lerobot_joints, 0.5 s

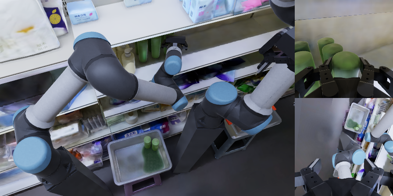R joints -132 -112 66 -40 -95 14, -196 -268 602, 10 -2 -99, 96 27 9, 85. L joints -192 -38 84 -195 -39 -26, 419 -362 159, 84 -44 -33, -46 -89 2, 51. Camera -327 66 939, 49 -17 -85, -34 -94 0
{"right_j1.pos": -131.7, "right_j2.pos": -111.6, "right_j3.pos": 65.6, "right_j4.pos": -40.0, "right_j5.pos": -94.6, "right_j6.pos": 14.4, "right_grip.pos": 100, "left_j1.pos": -192.5, "left_j2.pos": -37.7, "left_j3.pos": 84.0, "left_j4.pos": -194.8, "left_j5.pos": -39.0, "left_j6.pos": -26.4, "left_grip.pos": 61}

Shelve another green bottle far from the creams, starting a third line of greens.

{"right_j1.pos": -131.7, "right_j2.pos": -111.6, "right_j3.pos": 65.6, "right_j4.pos": -40.0, "right_j5.pos": -94.6, "right_j6.pos": 14.4, "right_grip.pos": 100, "left_j1.pos": -192.5, "left_j2.pos": -36.9, "left_j3.pos": 83.9, "left_j4.pos": -195.5, "left_j5.pos": -39.0, "left_j6.pos": -26.4, "left_grip.pos": 20}
